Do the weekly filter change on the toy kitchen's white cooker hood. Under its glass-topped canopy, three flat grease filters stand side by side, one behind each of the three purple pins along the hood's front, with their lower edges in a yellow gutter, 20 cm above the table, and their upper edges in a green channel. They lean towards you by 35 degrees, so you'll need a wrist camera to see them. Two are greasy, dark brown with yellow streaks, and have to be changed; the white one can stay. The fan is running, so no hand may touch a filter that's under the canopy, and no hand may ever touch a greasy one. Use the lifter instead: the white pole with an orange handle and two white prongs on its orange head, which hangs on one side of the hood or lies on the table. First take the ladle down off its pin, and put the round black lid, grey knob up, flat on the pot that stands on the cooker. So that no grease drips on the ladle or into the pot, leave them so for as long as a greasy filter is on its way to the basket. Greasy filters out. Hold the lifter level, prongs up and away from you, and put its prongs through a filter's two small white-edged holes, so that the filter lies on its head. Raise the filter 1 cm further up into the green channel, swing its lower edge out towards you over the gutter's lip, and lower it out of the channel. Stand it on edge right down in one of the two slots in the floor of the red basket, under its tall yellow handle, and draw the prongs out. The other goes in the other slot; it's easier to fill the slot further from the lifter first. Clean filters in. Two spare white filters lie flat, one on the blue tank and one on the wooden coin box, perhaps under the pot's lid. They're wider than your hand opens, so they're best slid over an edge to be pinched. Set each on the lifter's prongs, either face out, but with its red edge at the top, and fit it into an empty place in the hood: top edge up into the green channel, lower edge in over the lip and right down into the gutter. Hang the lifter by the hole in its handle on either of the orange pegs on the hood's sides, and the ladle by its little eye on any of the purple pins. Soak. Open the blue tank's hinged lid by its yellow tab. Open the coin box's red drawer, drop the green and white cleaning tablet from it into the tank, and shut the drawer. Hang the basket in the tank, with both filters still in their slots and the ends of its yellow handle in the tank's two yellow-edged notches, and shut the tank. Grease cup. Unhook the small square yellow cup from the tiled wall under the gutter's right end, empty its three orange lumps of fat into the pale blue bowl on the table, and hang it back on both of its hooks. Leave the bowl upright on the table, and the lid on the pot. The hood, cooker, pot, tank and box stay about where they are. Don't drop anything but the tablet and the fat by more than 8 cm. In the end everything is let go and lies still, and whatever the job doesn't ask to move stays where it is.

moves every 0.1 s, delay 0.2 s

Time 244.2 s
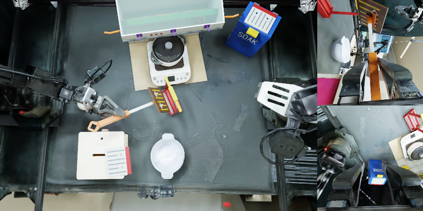C579 R571642282502599515406497535036 L475676279593513465517402511017

L503531510497500510490
L508526509497499505490
L511523509497498503490
L508516508498498502490
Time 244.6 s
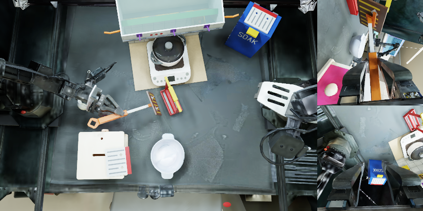C579 R571642282502599515406497535036 L474687281589525463532407515017

L505508507
L501503503
L499501500500500500490
L499501500
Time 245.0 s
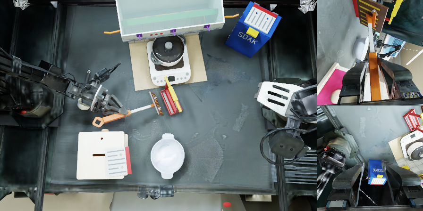C579 R571642282502599515406497535036 L476691282589525463533407517017

L499502501
L499501502
L499502502
L499503502
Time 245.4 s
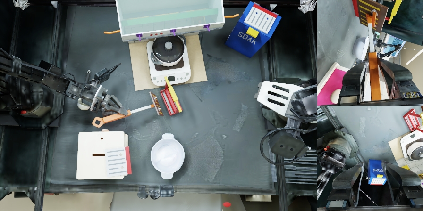C579 R571642282502599515406497535036 L476691282589525462533407516017

L500502503
L499502502
L499503502
L499503502
L499502503
L500502503
L499503502
L499503502
L499503502
L500502503
L500502503
L499503502
L499502503
L500502503
L499503502
L499503503
L499503503
L500502503
L500502503
L499502503
L507502504499497501490
L514501505499496501490
L519501506499496501490
L520502507499496501490
L521501511498496502490
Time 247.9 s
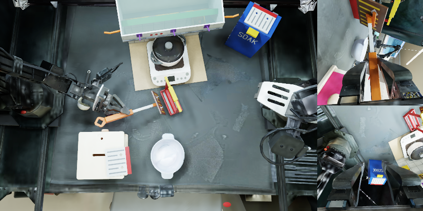C579 R571642282502599515406497535036 L479690282590525463532407516017

L521501513498497503490
L522500514498497503490
L523500515498497503490
L515501511498498502490
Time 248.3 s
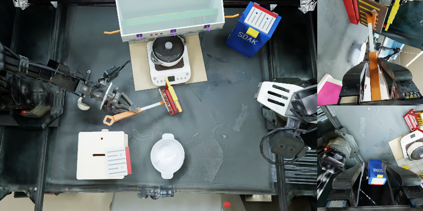C579 R571642282502599515406497535036 L486689285590526465533407517017

L512503509498498504490
L513502509497498505490
L510502509497497504490
L509505509497498505490
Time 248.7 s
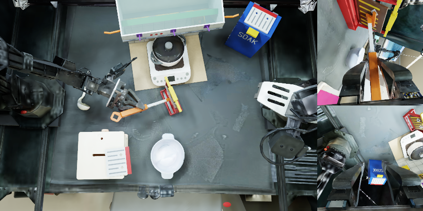C579 R571642282502599515406497535036 L491689287589528464537409518017

L508507508496498507490
L507506508497497506490
L505507507498497505490
L505508506497498504490
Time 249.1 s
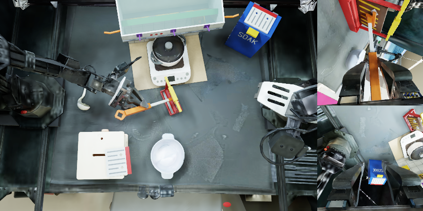C579 R571642282502599515406497535036 L492690288587532464541411521017

L505508506497498503490
L504506505498498502490
L503503506498498501490
L501501503
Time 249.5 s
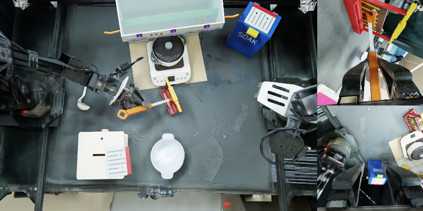C579 R571642282502599515406497535036 L493693288586535463545413522017

L499500502
hold
L499500502
L499500502
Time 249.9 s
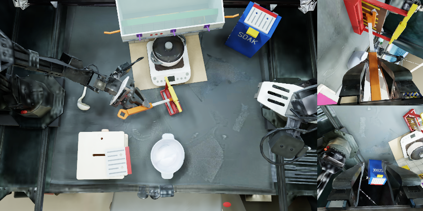C579 R571642282502599515406497535036 L494693288586535463545413522017

L499500502
hold
hold
L499501501
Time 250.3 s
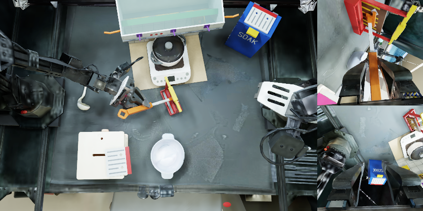C579 R571642282502599515406497535036 L493693289586535464545413523017

hold
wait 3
L496502498
L493501496
L490501494
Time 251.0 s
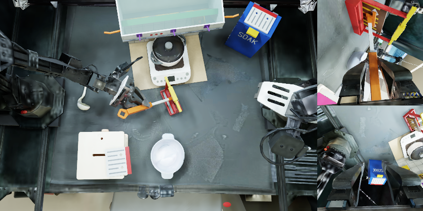C579 R571642282502599515406497535036 L493693289587535465545414524017

L488501494
L487502494
L487502494
L486501493
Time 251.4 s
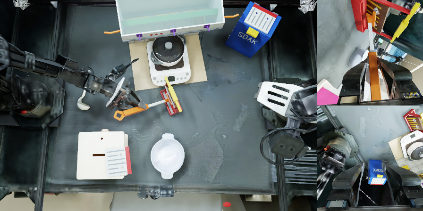C579 R571642282502599515406497535036 L489693287587535465545414525017

L484500492
L477497490
L472495488
L476480485501500492490
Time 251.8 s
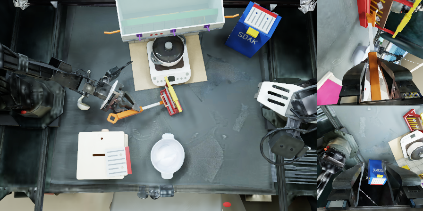C579 R571642282502599515406497535036 L483693284587535465545414525017

L482468483501500485490
L503452488503495477490
L521442494505491472490
L537450503506485475490
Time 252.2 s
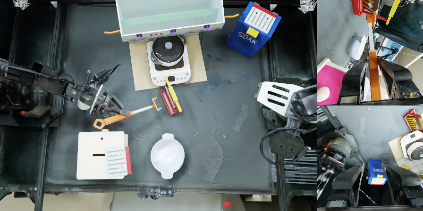C579 R571642282502599515406497535036 L478682279592521467529407523017

L549458510507480479490
L557470516507475486490
L560474518506473489490
L559480517503473493490
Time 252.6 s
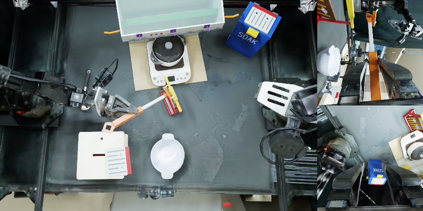C579 R571642282502599515406497535036 L492666282599497488499401516017

L558484518501472495490
L553490516499473498490
L549492515498475499490
L545494514497476499490
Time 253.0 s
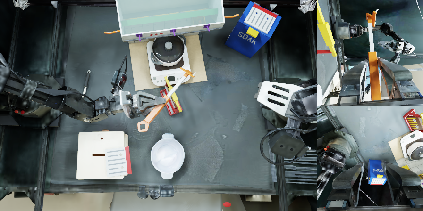C579 R571642282502599515406497535036 L511660289597491522489401509017

L542495514497477500490
L538498519498476501490
L536499525498476502490
L532503529500476503490
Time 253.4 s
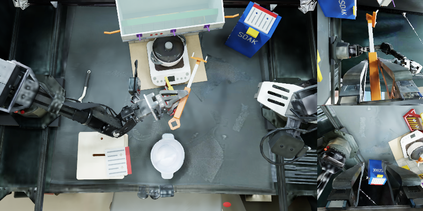C579 R571642282502599515406497535036 L526660295586493550487401508017

L529505531501476504490
L525503536503476505490
L521502538505477506490
L512498540504484505490
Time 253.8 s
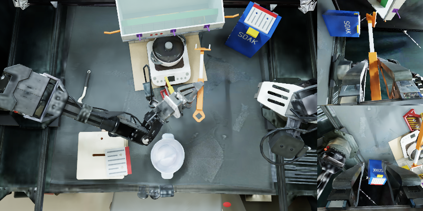C579 R571642282502599515406497535036 L535663304569497572492400503017

L504496542503490503490
L501493539502496500490
L500492536
L499493527
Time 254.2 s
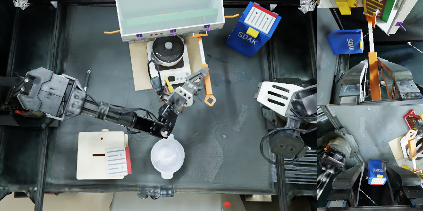C579 R571642282502599515406497535036 L537664316558498581497400500017

L498493524
L500492511
L502492500502501499490
L503492496
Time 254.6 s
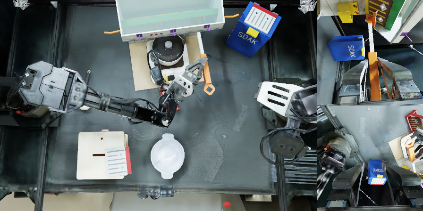C579 R571642282502599515406497535036 L536666323556499583498400499017

L502491496
L502492497
L503491497
L502492497
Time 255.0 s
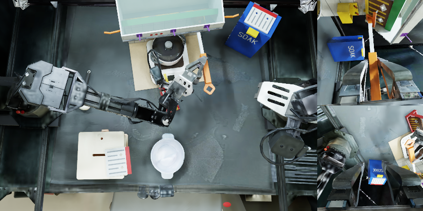C579 R571642282502599515406497535036 L537666323557499582498400499017

L503492497
L502491498
L502491497
L502491498
L503492497
L502493498
L502493498
L501493499
L502493498
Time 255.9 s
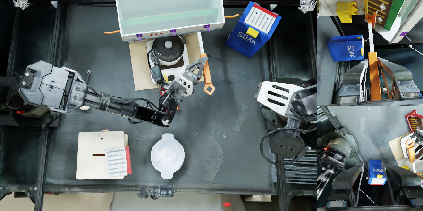C579 R571642282502599515406497535036 L537666323557498582498400498017

L502493499
L502493498
L502493499
L501493498
L501493498
L501494499
L501495500
L501494499
L500495500
L501496499
L500495500
L502488501499500497490
L502481504499499496490
L503480505499499496490
L502482507499498497490
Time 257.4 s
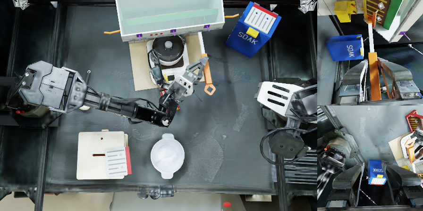C579 R571642282502599515406497535036 L537664322557497582497400498017

L500487508
L499490509
L498492512500499499490
L498493512
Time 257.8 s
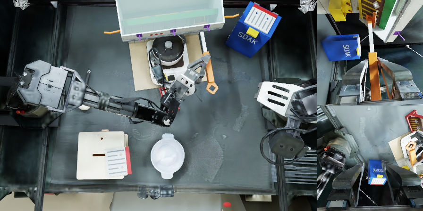C579 R571642282502599515406497535036 L538661323557496582496400498017

L497495513
L497495512
L497493512
L497492513
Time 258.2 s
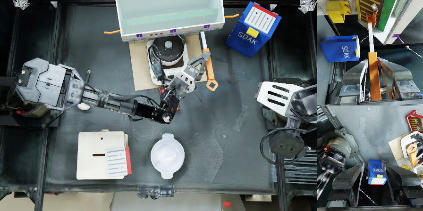C579 R571642282502599515406497535036 L538660325557496582496400498017

L497492512
L497493512
L498496508
L498496506500499499490
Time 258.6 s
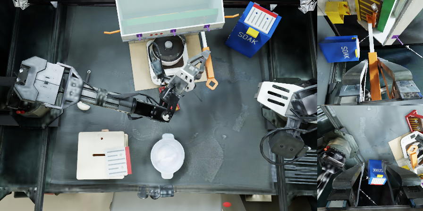C579 R571642282502599515406497535036 L538660325558497581496400498017

L499498506
L498497507
L499497507
L499497506
L499497506
L499497507
L498497507
L498497507
L498497507
L499496506
L498496507
L498497507
L498496507
L498496507
L498496507
L499497506
L499496506
L499497506
L499496506
L499496506
L499497506
L498497506
L499498506
L499497506
L499497506
L499499506
L500499502
L502500498499499499490
L501501496499498499490
L501502494500497500490
L500501501
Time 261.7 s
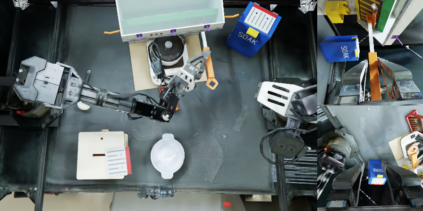C579 R571642282502599515406497535036 L538659325558497582495400500017

L499502506
L499502508
L499502510
L498501513
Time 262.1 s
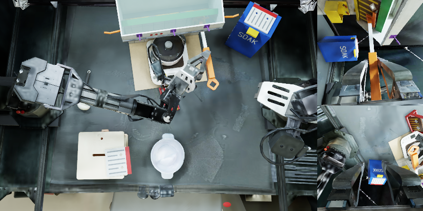C579 R571642282502599515406497535036 L537658324557496582494400499017

L497498514
L497496516501498501490
L497495515
L497496515501497501490
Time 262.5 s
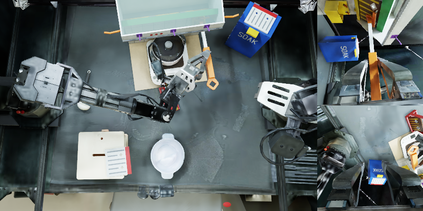C579 R571642282502599515406497535036 L538659325558497582496400499017

L497497512
L498499510501498500490
L497499510
L497498511
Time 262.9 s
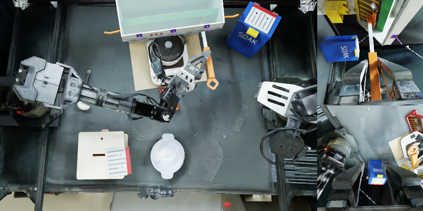C579 R571642282502599515406497535036 L538659325558497582496400499017

L498499511
L497499510
L497498510
L498499510
L498499511
L497498510
L498498510
L498498510
L498499510
L497498510
L498498510
L498499510
L498498510
L498498510
L497497510
L498498510
L498499510
L498499509
L498498509
L498499509
L497498509
L499500505
L501500501500498498490
L501502498
L501502496
L501503496501499500490
L502504494
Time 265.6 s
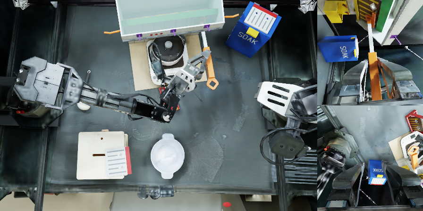C579 R571642282502599515406497535036 L538659325557496582495400499017

L500504501501499501490
L499502505
L498502506
L498501508
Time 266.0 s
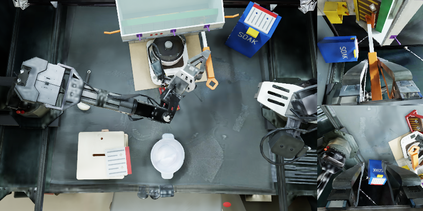C579 R571642282502599515406497535036 L537659325557496582495400498017

L498499509
L497497512
L497495514501498501490
L497495514
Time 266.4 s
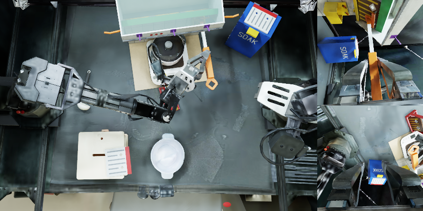C579 R571642282502599515406497535036 L537659325557495582496400497017

L497495514
L497498511
L498499509500498500490
L498499509
L498499509
L498499509
L498499509
L498499509
L498499510
L498499509
L498498509
L500498504
L501500499
L502502495501497501490
L502504492502497501490
L501509495502498502490
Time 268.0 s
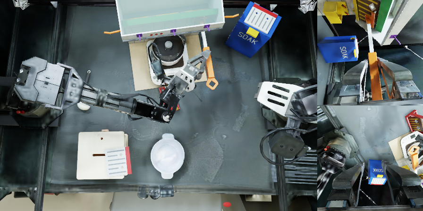C579 R571642282502599515406497535036 L537659325556495582495400497017

L500511498
L500512500
L500512501501499502490
L500509502
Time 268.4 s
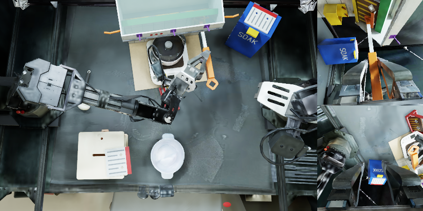C579 R571642282502599515406497535036 L537659325555494583495400496017

L499506504500499501490
L500506503
L499507503
L500508501
L500509499500500502490
L500509499
L500509500
L500509499
L500509499
L500509499
L500508500
L501508499
L500508499
L501508499
L500509499
L500507500
L500507499
L501508499
L501508500
L501508499
L500508499
L501509499
L501508499
L501508500
L501508499
L501508499
L500508500
L501508499
L501508499
L501507500
L502500489500501499490
L504492480500503497490
L504492479500502497490
L505494478499502498490
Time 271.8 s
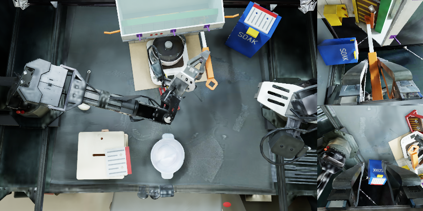C579 R571642282502599515406497535036 L537659325555493583495400495017

L504500478499503499490
L504506479500504500490
L504507479501504501490
L503509479501504501490
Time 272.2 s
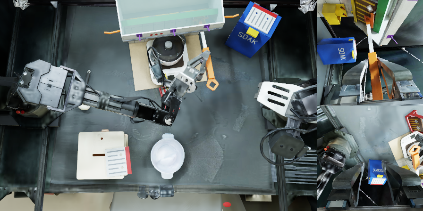C579 R571642282502599515406497535036 L537657324554493584493400496017

L503510479501504502490
L503511479501504502490
L504510479501504502490
L504510482500504502490
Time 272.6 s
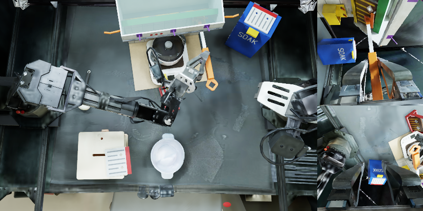C579 R571642282502599515406497535036 L536658324553492584492400495017

L504507485500503501490
L504507487500503502490
L504507487500503502490
L504507487500503502490
L504508486500503502490
L504507486500503502490
L504507486500503502490
L504507486500503502490
L504507487500503502490
L504507486500503502490
L504507487500503502490
L504507487500503502490
L504507487500503502490
L504507487500503502490
L504507487500503501490
L504507487500503502490
L504507486500503502490
L503507487500503501490
L504507487500503501490
L503508487500503502490
L504507486500503502490
L503506487499503501490
L504507486500503502490
L504507486500503502490
L504507487500503502490
L504507487500503501490
L504507486500503501490
L505508484498502503490
L507508482496502505490
L506511485496501505490
L505514489497502503490
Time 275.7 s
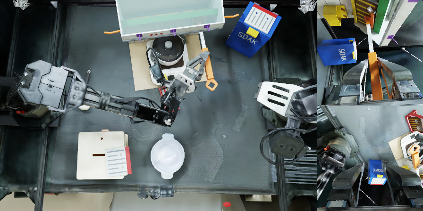C579 R571642282502599515406497535036 L536658324552494585495400495017

L504515491498502502490
L504513490499503502490
L503515492499503502490
L503514491499503502490
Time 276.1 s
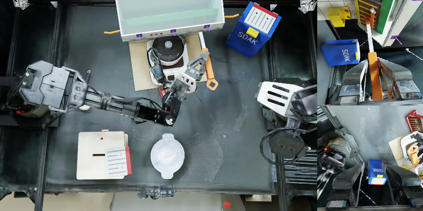C579 R571642282502599515406497535036 L537660325552496585497400497017

L502509490499503501490
L502503490499503500490
L502502490
L503502490
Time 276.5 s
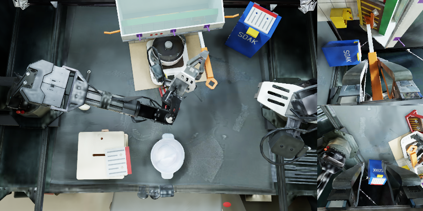C579 R571642282502599515406497535036 L536662326552496585497400497017

L502501490
L502502489
L502501488
L501501488
L502502488
L502500489
L502500489
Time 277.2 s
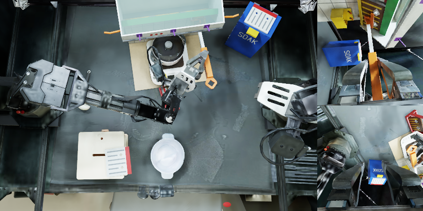C579 R571642282502599515406497535036 L536662326552497585498400497017

L502499489
L502499489
L502499489
L502499489
L502499489
L502499489
L502499489
L502499489
L502499489
L502499489
L502500490
L502500489
L501499491
L501500492
L501500494
L501499495
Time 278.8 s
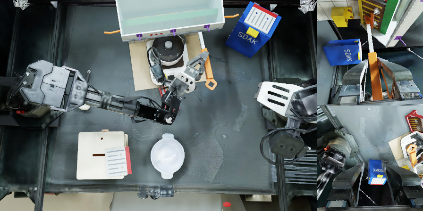C579 R571642282502599515406497535036 L537662325553497585498400498017

L501498495
L501500494
L501499494
L501498495
L500499496
L500500496
L502496497
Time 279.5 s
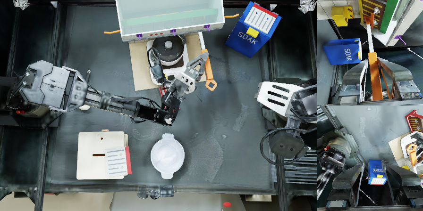C579 R571642282502599515406497535036 L537662325553497585498400498017

L503492499499500499490
L503492500
L503491501
L501493502
L500495502
L500495502501501501490
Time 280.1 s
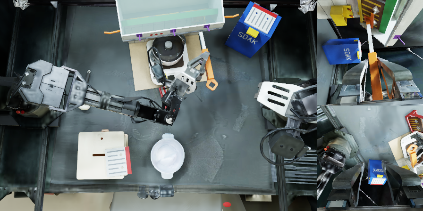C579 R571642282502599515406497535036 L537661324553498585497400499017

L500497503
L500499504
L500500503
L499498502
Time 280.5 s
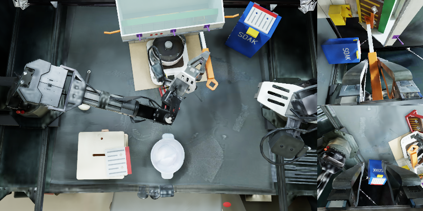C579 R571642282502599515406497535036 L537660325554498584497400499017

L500499499500500500490
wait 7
L500498501
hold
hold
hold
L500501500
L500501499
L499502504499499500490
L498501506
L499501505
L499501506
L499502507500499501490
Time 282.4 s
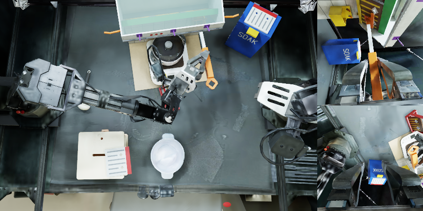C579 R571642282502599515406497535036 L537660325553498585497400499017

L499502507
L499503505
L499503504
L500502499
